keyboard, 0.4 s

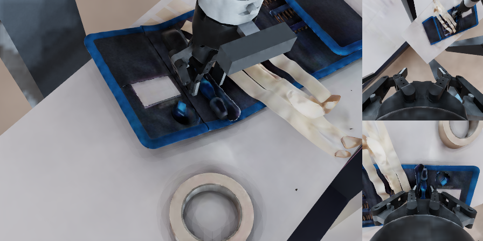R 38 549 346, -12 99 -6, -87 -14 -48, 36. L 285 170 715, 1 100 -1, -99 1 -12, 85. Camera 579, 0 89 45, 100 0 0

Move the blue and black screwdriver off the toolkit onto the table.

R> a1 f1 s1 x36
